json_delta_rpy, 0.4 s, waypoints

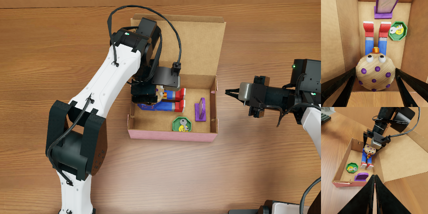R 325 -153 190, 35 85 -40, 88 -16 44, 0. L 372 57 109, -3 -19 -98, -100 7 1, 77. Camera 23 42 902, 35 -1 -94, -3 -100 0

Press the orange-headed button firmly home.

{"right": {"position": {"x": -3.1, "y": -31.8, "z": 1.4}, "rotation": {"roll": 1.8, "pitch": 10.0, "yaw": -8.3}}, "left": {"position": {"x": -3.7, "y": -2.7, "z": -16.0}, "rotation": {"roll": -2.1, "pitch": -0.3, "yaw": 0.0}, "grip": 0.41}}
